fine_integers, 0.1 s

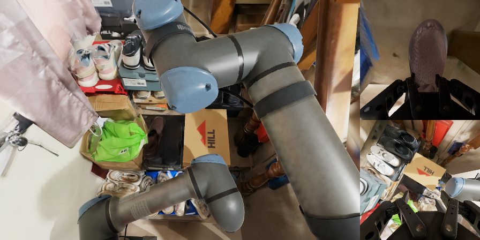R 468 1 901, 18 -18 -97, -86 -50 -6, 78. L 268 -260 58, -25 -11 -96, 15 -99 7, 47. Camera 129 4 1355, 50 4 -87, 4 -100 -2
46838,143,90062,26364,-15383,3742,7820,26779,-25968,5836,30164,2173,-3958,4678

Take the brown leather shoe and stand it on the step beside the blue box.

46834,146,90069,26370,-15377,3762,7834,26774,-25936,5365,30177,2175,-3962,704
